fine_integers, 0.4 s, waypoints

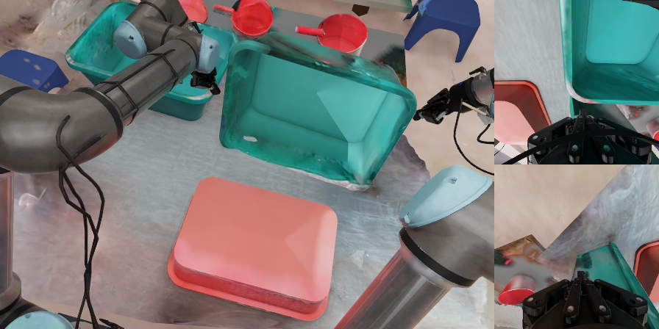R 772 -363 220, 15 47 -87, -95 31 0, 1. L 711 199 192, -2 -50 -87, 100 -2 0, 0. Camera -6 1 956, 55 6 -84, 24 -97 9
77170,-36268,22037,-15762,21794,4239,52,71078,19916,19250,19538,19079,-5276,0

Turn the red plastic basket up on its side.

77170,-36268,22037,-15764,21784,4233,0,50104,21650,12988,21242,17518,-5688,0
